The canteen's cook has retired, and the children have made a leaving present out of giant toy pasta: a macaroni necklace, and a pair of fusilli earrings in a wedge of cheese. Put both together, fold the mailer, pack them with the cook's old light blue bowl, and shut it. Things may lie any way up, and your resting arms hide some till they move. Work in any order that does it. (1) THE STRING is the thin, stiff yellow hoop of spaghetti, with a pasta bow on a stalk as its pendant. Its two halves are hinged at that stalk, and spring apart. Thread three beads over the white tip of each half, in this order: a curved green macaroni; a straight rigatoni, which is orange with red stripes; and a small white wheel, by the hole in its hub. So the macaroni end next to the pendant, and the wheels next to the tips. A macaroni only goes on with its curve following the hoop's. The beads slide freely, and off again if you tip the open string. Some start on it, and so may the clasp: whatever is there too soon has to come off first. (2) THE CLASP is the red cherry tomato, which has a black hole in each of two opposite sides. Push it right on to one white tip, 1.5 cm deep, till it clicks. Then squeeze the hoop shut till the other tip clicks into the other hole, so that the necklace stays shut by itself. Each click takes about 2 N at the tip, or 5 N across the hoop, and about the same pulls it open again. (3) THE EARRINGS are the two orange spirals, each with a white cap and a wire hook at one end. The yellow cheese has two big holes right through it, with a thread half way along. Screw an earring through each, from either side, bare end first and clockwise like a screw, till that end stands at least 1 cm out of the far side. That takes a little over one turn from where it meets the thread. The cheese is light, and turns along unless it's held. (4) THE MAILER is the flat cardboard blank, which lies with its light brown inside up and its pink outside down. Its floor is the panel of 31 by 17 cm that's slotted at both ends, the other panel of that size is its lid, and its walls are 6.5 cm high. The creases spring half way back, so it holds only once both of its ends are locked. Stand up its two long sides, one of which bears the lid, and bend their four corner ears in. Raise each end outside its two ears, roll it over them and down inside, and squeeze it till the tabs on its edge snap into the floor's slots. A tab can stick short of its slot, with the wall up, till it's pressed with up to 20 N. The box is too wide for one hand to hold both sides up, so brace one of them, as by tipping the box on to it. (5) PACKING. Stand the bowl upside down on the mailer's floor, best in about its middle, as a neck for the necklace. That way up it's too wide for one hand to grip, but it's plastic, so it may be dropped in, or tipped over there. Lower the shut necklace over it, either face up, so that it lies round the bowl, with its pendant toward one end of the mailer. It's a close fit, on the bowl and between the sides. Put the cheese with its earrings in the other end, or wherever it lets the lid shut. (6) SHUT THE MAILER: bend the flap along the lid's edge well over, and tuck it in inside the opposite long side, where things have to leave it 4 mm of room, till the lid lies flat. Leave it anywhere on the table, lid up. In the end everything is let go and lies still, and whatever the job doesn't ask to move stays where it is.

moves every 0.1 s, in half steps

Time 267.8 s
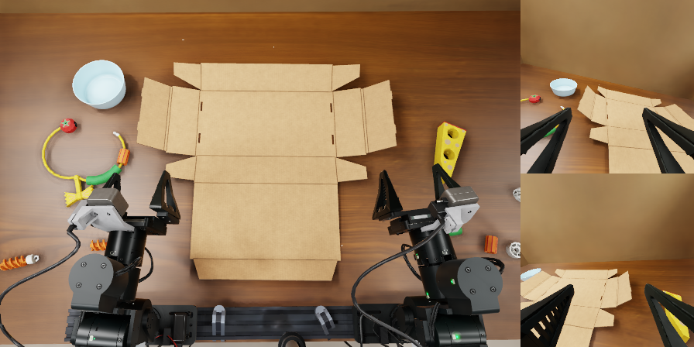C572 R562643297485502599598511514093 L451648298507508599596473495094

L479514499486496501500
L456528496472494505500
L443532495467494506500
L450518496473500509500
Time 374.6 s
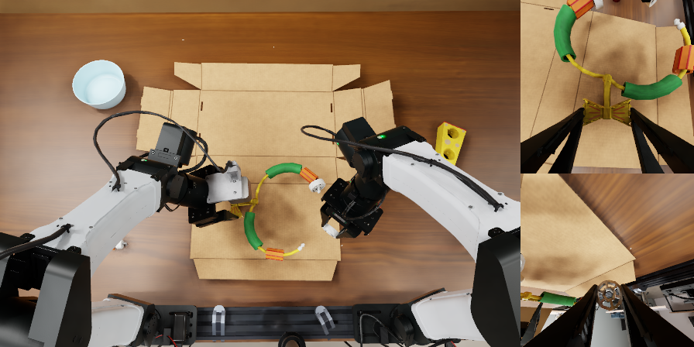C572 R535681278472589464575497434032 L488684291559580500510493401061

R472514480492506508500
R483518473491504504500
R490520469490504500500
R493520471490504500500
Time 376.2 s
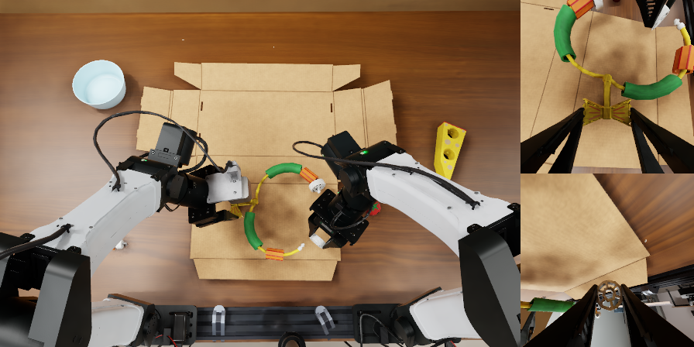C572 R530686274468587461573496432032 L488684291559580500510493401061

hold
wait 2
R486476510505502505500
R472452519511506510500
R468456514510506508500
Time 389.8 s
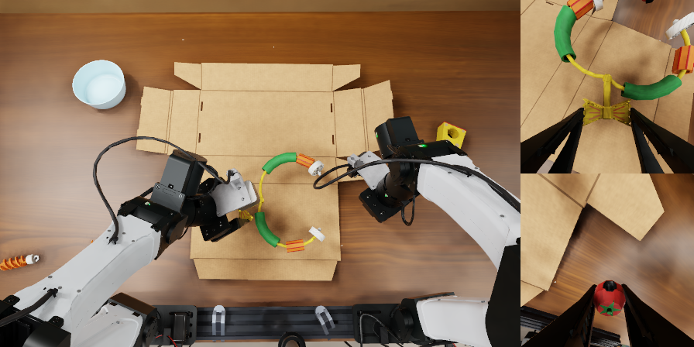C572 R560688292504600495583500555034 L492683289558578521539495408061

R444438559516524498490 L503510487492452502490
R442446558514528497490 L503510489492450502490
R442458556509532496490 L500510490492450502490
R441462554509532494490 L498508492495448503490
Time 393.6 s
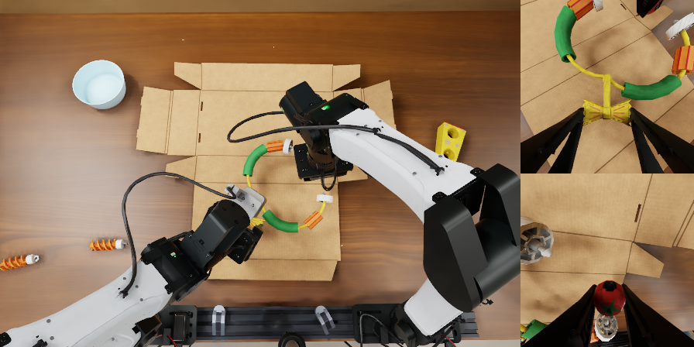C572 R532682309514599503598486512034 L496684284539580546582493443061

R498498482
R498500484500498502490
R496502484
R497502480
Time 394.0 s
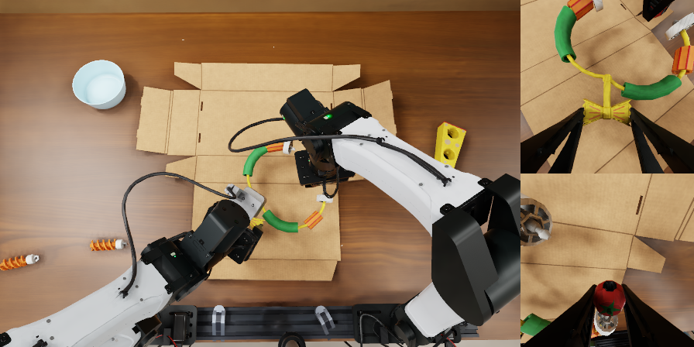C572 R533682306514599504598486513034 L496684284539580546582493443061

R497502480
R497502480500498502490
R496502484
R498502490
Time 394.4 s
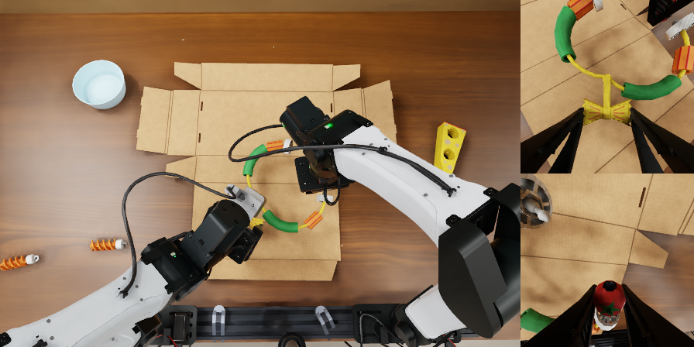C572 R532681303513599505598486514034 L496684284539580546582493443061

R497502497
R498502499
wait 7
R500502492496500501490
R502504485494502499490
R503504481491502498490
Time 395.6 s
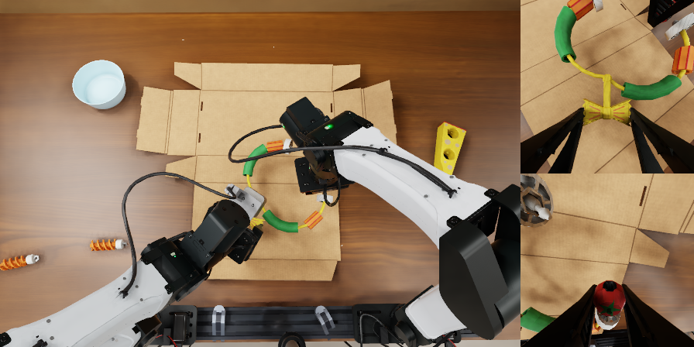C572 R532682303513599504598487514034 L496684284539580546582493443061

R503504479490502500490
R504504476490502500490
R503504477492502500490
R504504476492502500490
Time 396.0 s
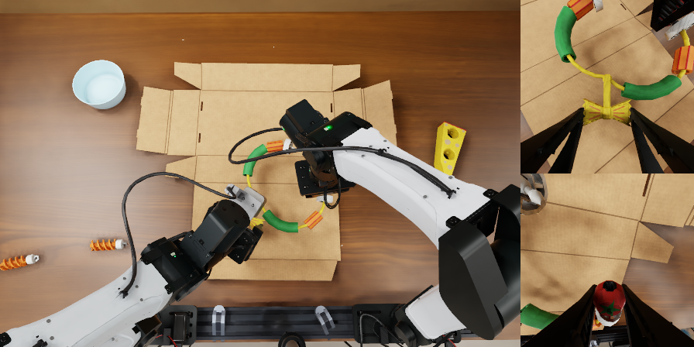C572 R532682301513599501598487514034 L496684284539580546582493443061

R504504474494500499490
R506502474 L500502500500494500490
R504500472500500500490 L500502498498488500490
R502498475 L498500500498482500490
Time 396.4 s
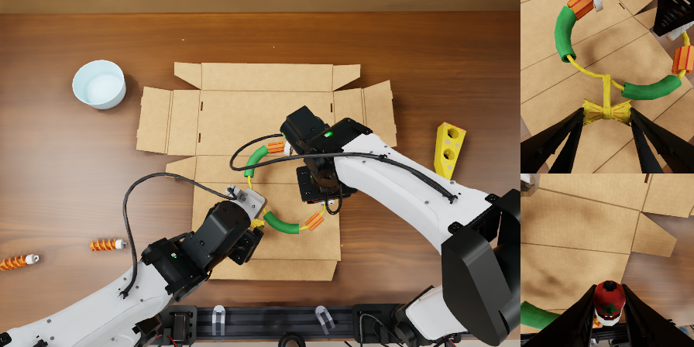C572 R534683298514599501598486513033 L497684283540580545582491443061

R502498475 L495500505498476500490
R497498480 L490500511500476502490
R496498484 L487498515501478504490
R496500491 L486498520503486505490
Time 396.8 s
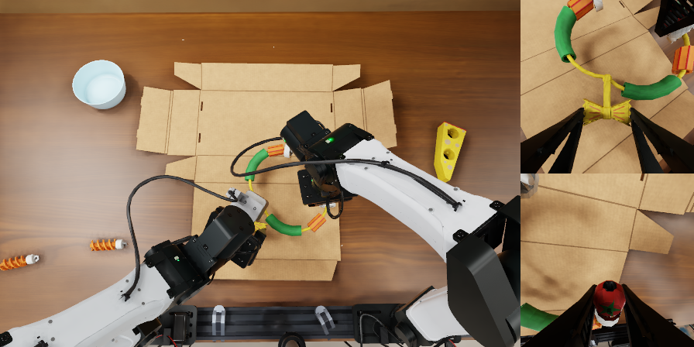C572 R534682297515599502598485513033 L497685282540580545583489446061

R495500497495500503490 L486498520505492505490
R499498504495500503490 L490498517505502505490
R499498511493500504490 L492498516505506505490
R497498511492500502490 L493498512505506505490
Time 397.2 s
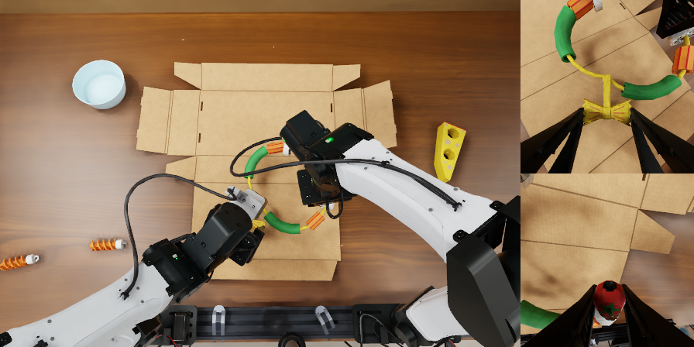C572 R534682297515599502598485513033 L497684283540580546583491445061

R496498509492500502490 L494500510503504503490
R496502507495500503490 L495500505
R498500507 L497502503
R498502507 L497502503
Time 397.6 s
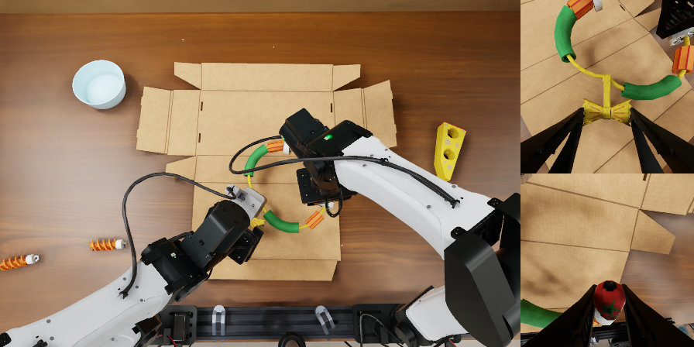C572 R533682297514599501598486513033 L496684284540579546582491444061

R498500507 L497502503
R498500507
R499500506
R501500504
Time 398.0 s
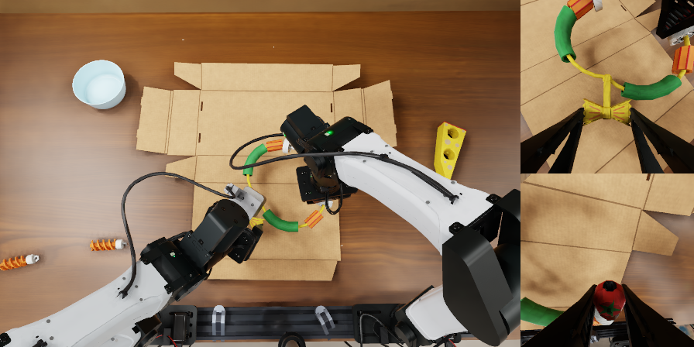C572 R533682298513599499598487514033 L496684284540579546582492444061

hold
hold
hold
R500500502500500498520
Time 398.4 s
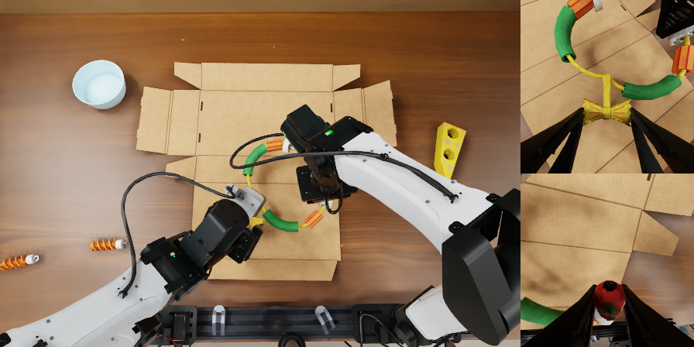C572 R533682298513599499598488514033 L496684284540579546582492444061

R500500502500500500520
R502506491502516501513
R503514479502532501500
R504514458502546501500
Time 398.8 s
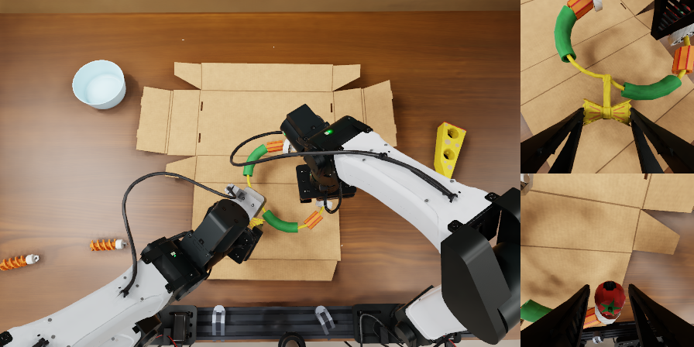C572 R533683297512599498599488506052 L496685284539580546582492443061

R500512442504554501500
R494504442507556502500
R483500447510558506500
R491502465507544504472
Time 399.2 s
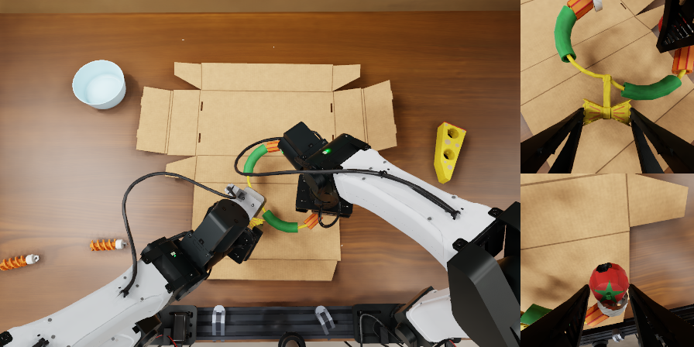C572 R532684291511599498598489481045 L496685284539580546582493443061

R499502480504528501472
R504502491502510500487
R505500497502500500493 L502496501
R507498513500482498493 L502496501
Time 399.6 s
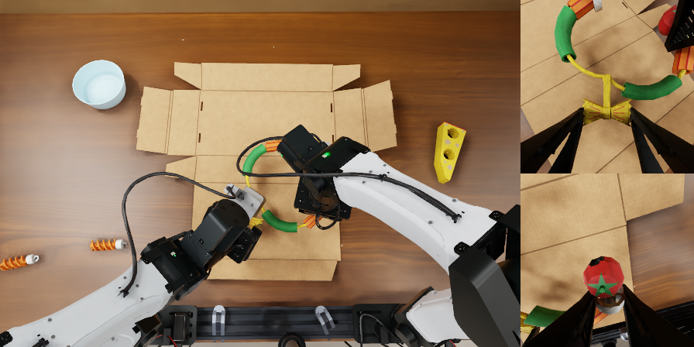C572 R532684290511599497596489475033 L495685285538580546582493444061

R507498527498468499493 L502496501
R503496545497456497490 L502496501
R502498549497450497490 L502496500
R498498550497446495490 L504496499
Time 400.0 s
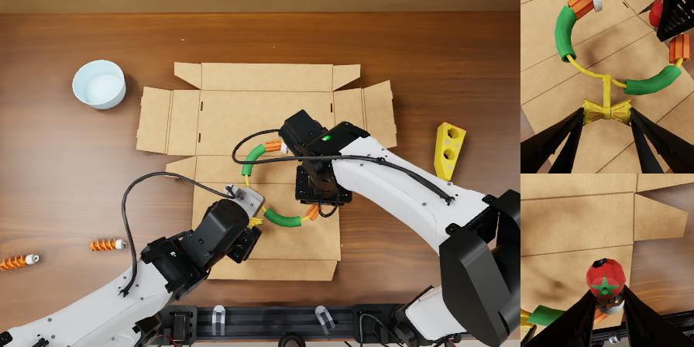C572 R531684297511599497599489493032 L495685285538580546583493444061

R496496550497444495490 L504496501
R492498551497442495490 L502496501
R490498550497442495490 L502496501
R487498548496442493490 L502496501
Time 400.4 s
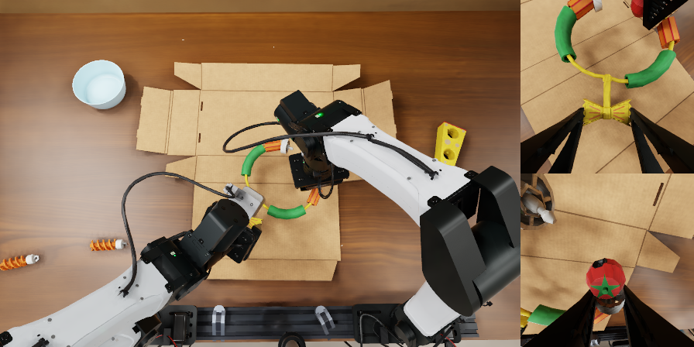C572 R530683304512599497598488517032 L495685285538580546583493444061

R485500547496442493490 L502496501
R484500543497446495490 L502496501
R484500537497452495490 L502496501
R491500523499466496490 L502496501
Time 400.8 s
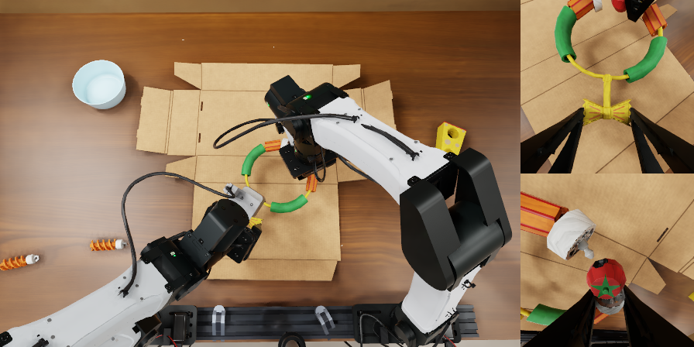C572 R526683312514599498589488544032 L495685285538580546583493444061

R492502518499476496490 L502498501502504500490
R492502516499480496490
R491502515501486496490 L504498499502506500490
R493502512501490496490 L504498499502510500490
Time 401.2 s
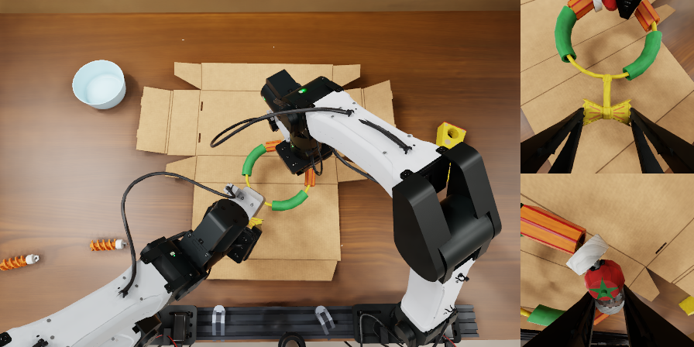C572 R525683314514599499585489551032 L495685285539580546582493444061

R491502513501494496490 L504500499502514501490
R493504512501496496490 L503500497502514501490
R493504512 L505500495502516500490
R491504515 L508500492502520500490
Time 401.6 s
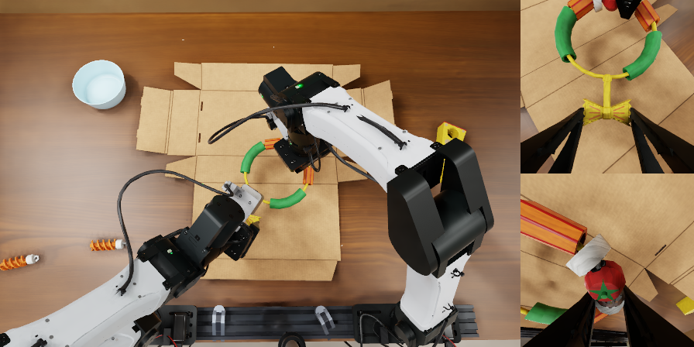C572 R524683315515599497584489553032 L494684286538580547582495442061

R491504513 L510500491500518500490
R494504510 L513502486500518498490
R498504507 L513502486500516498490
R498504507 L511502487500512498490
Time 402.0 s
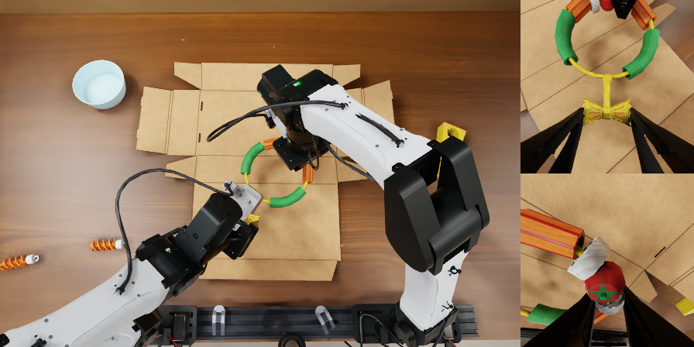C572 R524683316515599497584489553032 L494684286539579547580496440061

R498504507 L513502486498512499490
R498504507 L511502487497512497490
R498502507 L511502487497512497490
R498502507 L511502487497510497490
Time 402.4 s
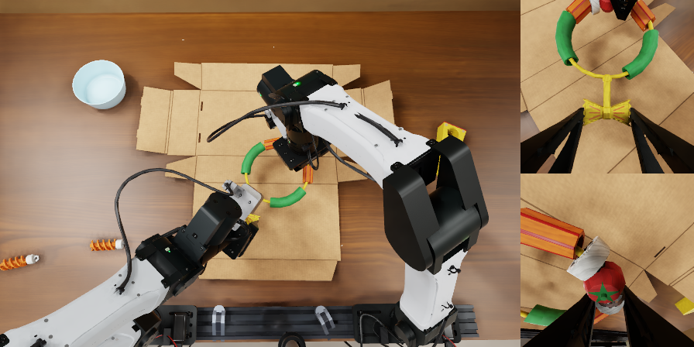C572 R524684316516599497584488553032 L494684286539579546580496440061

R495500505 L511502487498510499490
R495498505 L509504487498508499490
R493498506 L509502487498508499490
R493498506 L509504487498508499490
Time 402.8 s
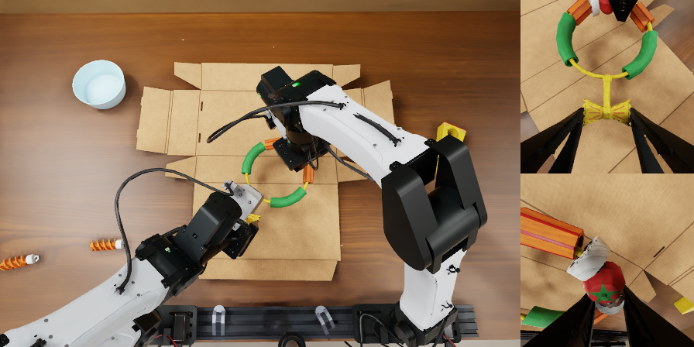C572 R524684316517598497584487553032 L494684287540579547579496439061

R493496506 L509504487498508499490
R493496506 L509504487498508499490
R493496504 L509504485498508499490
R501496496505500503524 L507504486496502499490
R507496486503500503524 L507504486495496497490
R510496483502500501515 L504504491496488499490
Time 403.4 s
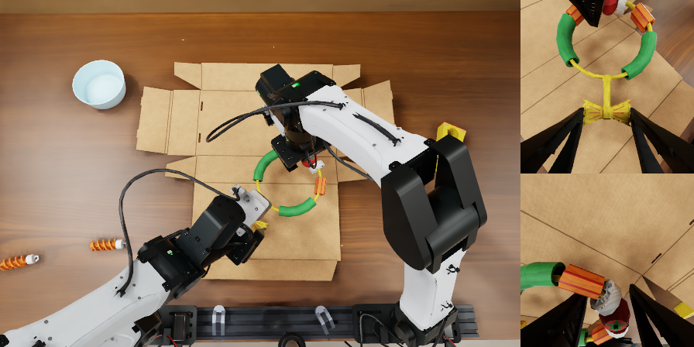C572 R523685318516599500584486552055 L498683283547578541573491432061

R517494469 L479508514497466505490
R509468477 L470508522499462506490
R505450480 L467508527502464508490
R502438483 L465508527502466510490
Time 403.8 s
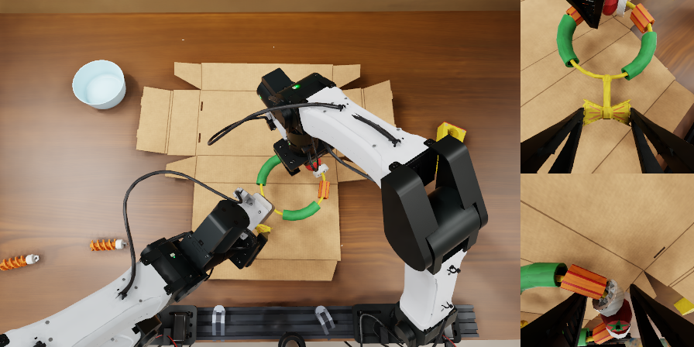C572 R525684316518598498584486553055 L500683281548578539573489433061

R496442491 L464508529504466509490
R494444491505500505500 L463508532504466509490
R497450488 L461508532504466509490
R497452488 L464508529504468509490
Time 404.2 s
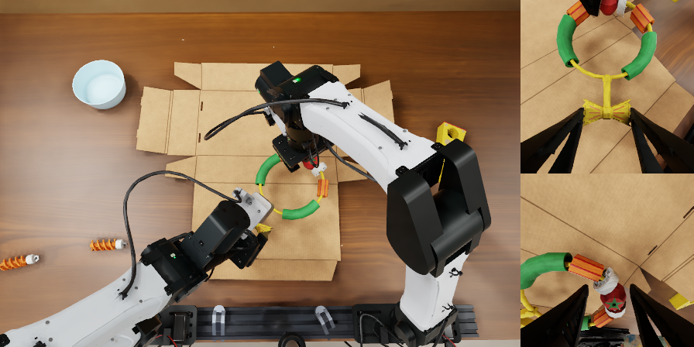C572 R524679316517598498583486553055 L500683281547578540576488436060

R497452488 L465508527504472509490
R497452488 L469506524504478509490
R499452486 L476506518504484509490
R497452486 L482504513504490509490
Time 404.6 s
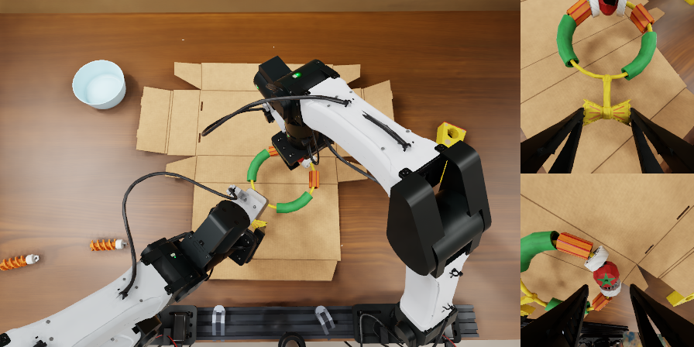C572 R523676316517598499583486554055 L497684283541579545581490442060

R499456488 L488502509503494505490
R499462488 L495500505
R501468485
R502470485
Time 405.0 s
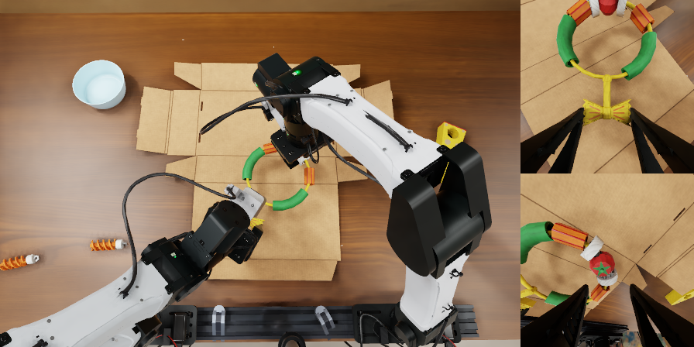C572 R523675316517599499583486554055 L496684284539580546583493444060

R502470485
R501476487
R501490489
R502502491
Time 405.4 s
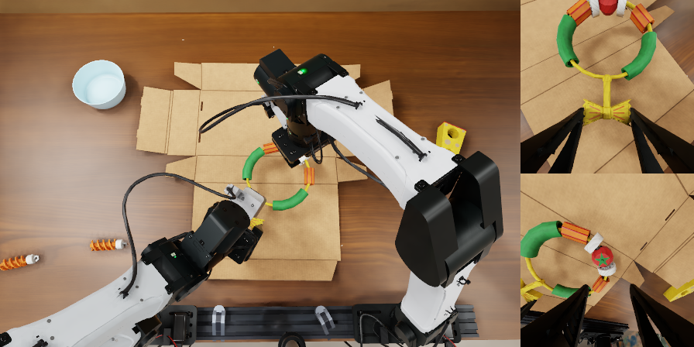C572 R523670316515599502584486553055 L496684284539580547583493444060

R502508491
R502508493
R502508493
R502508493
R501506496
R500504498
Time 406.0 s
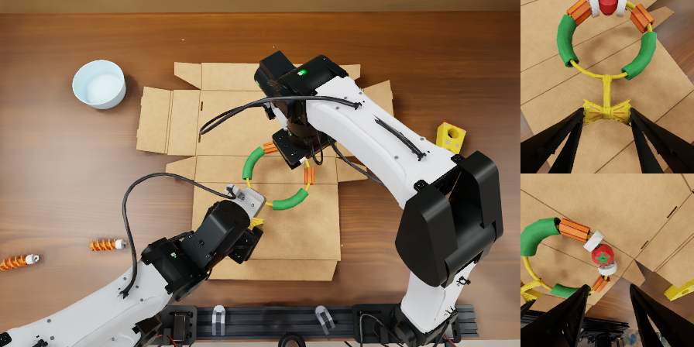C572 R523671315516599501584486553055 L496684284539579547583493444060

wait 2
R527498502500508500506 L476482504
R555494507500516502506 L452464508
R573488513505522503500 L441444510504502499490
R563482520507520504500 L469446510507506496490
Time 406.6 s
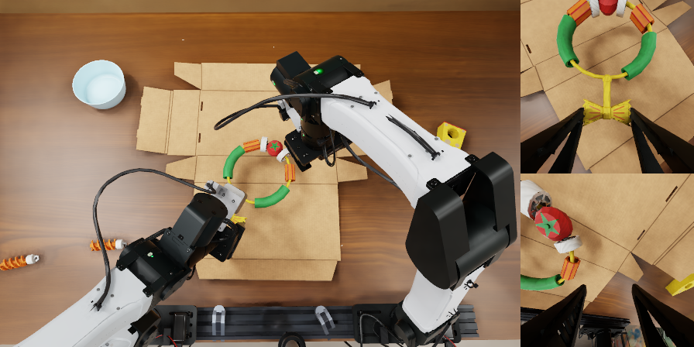C572 R529672314517599497586487548061 L487683285534582546585494448060

R563482520510520506507 L472444511507508496490
R567488521510520506507 L460444512505508497490
R581490521510524506500 L444440516507506496490
R563490520509518504500 L468446514511510493490
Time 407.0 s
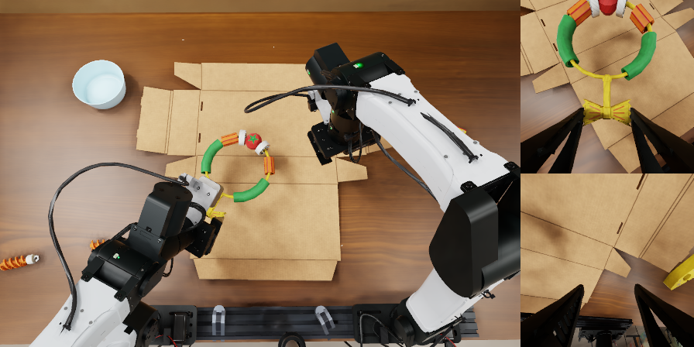C572 R542670316514599499593487535067 L475676287532582547587494451060

R562490516507518504507 L468452512509514496490
R568492518507518504507 L455458511507514496490
R583494521509522504500 L440454515507512496490
R564492517509516502500 L466456512511516495490
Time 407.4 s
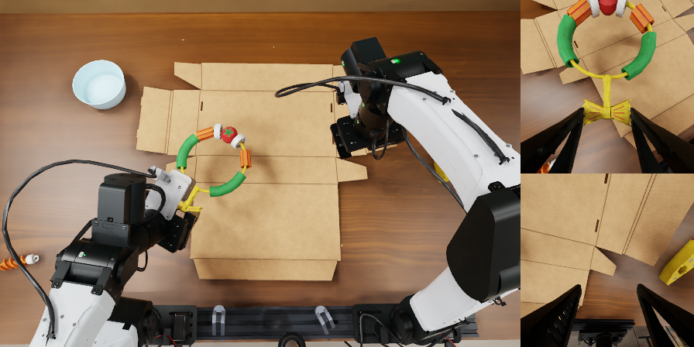C572 R552670318512599500596488524074 L464673288530583547588494454060

R562494516507516502506 L468458512512518497490
R568494518509518504506 L457464511510518498490
R585496520509522504500 L440464515510514498490
R565494515507516504500 L464468513510518498490
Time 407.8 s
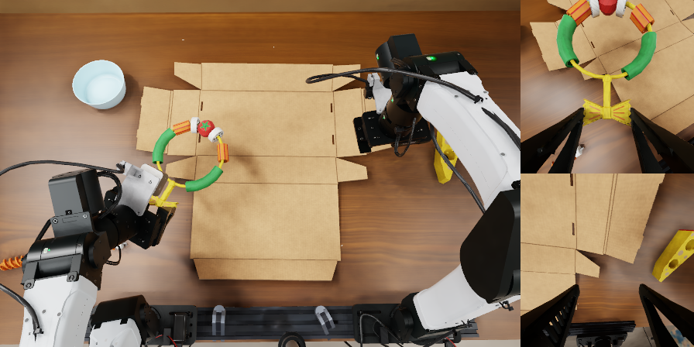C572 R563670320511599501599489512079 L453670289530583548589495454060

R561496514507514504500 L464470513512518497490
R566498517509516504500 L454472513512516497490
R582498517509522504500 L436470518512514497490
R565496513509516502500 L461472516512516497490
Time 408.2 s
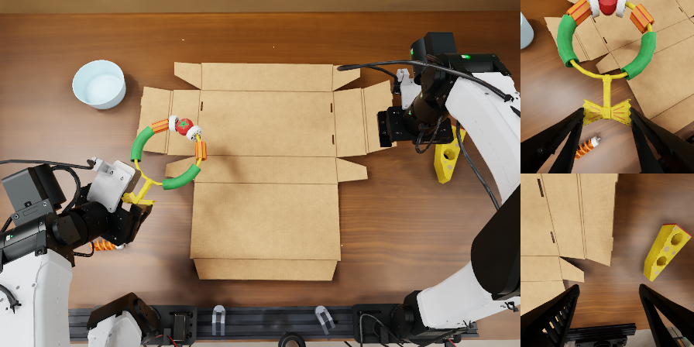C572 R574670321509600502600491501079 L442669290530583547589494454060

R563496513509516502500 L459476518512516499490
R567498514509516504500 L449478519512514499490
R584500516509522504500 L433480521510510500490
R565500515507516502500 L457480517512512499490
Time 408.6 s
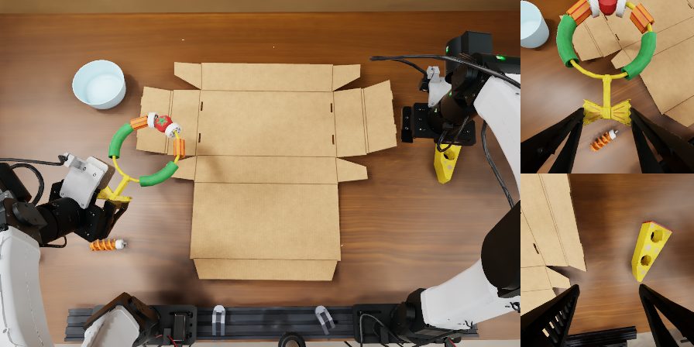C572 R585671322508600504599492489079 L431668292530583547588495453060

R564504517507514502500 L455482519512512499490
R570508524507516504500 L447486519510510498490
R587510526507522504500 L429490522510506498490
R568510526507516502500 L453488518510508498490
